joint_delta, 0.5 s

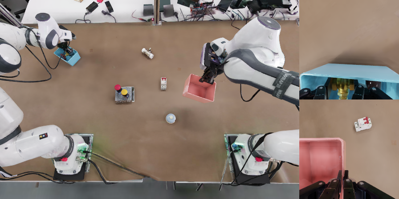R joints 5 -27 32 -145 32 125 -59, 318 -218 273, -4 25 -97, 97 -24 -10, 3. L joints 21 42 -11 -98 26 145 26, 680 674 31, 10 17 -98, -55 -81 -20, 39. Camera -12 36 938, 32 2 -95, 0 -100 -2

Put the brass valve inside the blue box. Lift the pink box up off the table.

R500500500501500500500497 L495506507502501514495461
